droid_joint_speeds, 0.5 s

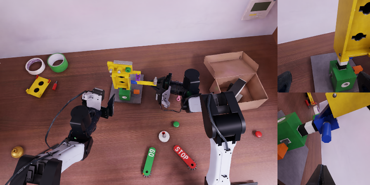R joints 2 125 59 54 -65 -80, 462 -74 121, 37 92 -9, 37 -6 93, 2. L joints -15 91 29 50 9 3, 408 116 161, 89 -40 -21, -41 -91 0, 76. Camera -1 1 919, 47 -3 -88, -9 -100 -2

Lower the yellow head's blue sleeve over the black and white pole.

[0.11, 0.05, 0.03, 0.14, 0.08, 0.02, 0.98, 0.00, -0.01, 0.00, 0.00, 0.00, 0.00, 0.18]
